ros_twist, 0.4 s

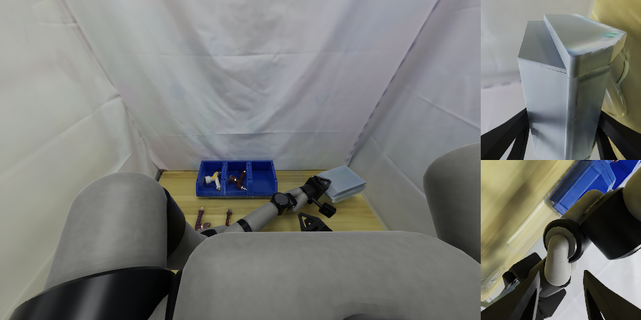R 254 -154 135, 86 22 -45, 20 67 72, 39. L 407 -299 99, 40 -90 -18, -8 16 -98, 55. Base. Camera 66 58 617, 69 0 -72, -1 -100 -1

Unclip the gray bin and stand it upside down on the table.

right_twist: {linear: {x: 0.000, y: 0.000, z: 0.000}, angular: {x: 0.00, y: 0.00, z: 0.00}}
right_gripper: {position: 0.040}
left_twist: {linear: {x: -0.011, y: -0.022, z: -0.071}, angular: {x: 0.07, y: -0.03, z: 0.02}}
left_gripper: {position: 0.015}
cmd_vel: {linear: {x: 0.000, y: 0.000}, angular: {z: 0.000}}
